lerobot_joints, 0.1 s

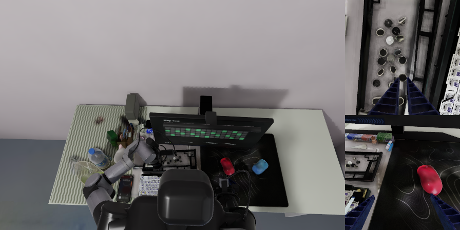R joints 48 -21 13 -143 -6 29 -87, 248 -222 103, 82 11 -56, 14 -99 0, 103. L joints -37 38 -38 -99 54 80 121, 353 92 33, 6 -32 -95, -98 -18 0, 15. Camera -29 -7 1339, 48 3 -88, 3 -100 -2
{"right_j1.pos": 47.8, "right_j2.pos": -21.1, "right_j3.pos": 13.5, "right_j4.pos": -143.4, "right_j5.pos": -6.2, "right_j6.pos": 29.4, "right_j7.pos": -86.5, "right_grip.pos": 100, "left_j1.pos": -37.0, "left_j2.pos": 37.5, "left_j3.pos": -38.5, "left_j4.pos": -99.1, "left_j5.pos": 53.5, "left_j6.pos": 80.0, "left_j7.pos": 120.9, "left_grip.pos": 14}

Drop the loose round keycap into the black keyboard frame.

{"right_j1.pos": 47.8, "right_j2.pos": -21.1, "right_j3.pos": 13.5, "right_j4.pos": -143.4, "right_j5.pos": -6.2, "right_j6.pos": 29.4, "right_j7.pos": -86.5, "right_grip.pos": 100, "left_j1.pos": -37.3, "left_j2.pos": 37.2, "left_j3.pos": -38.7, "left_j4.pos": -98.5, "left_j5.pos": 53.6, "left_j6.pos": 79.9, "left_j7.pos": 121.4, "left_grip.pos": 26}
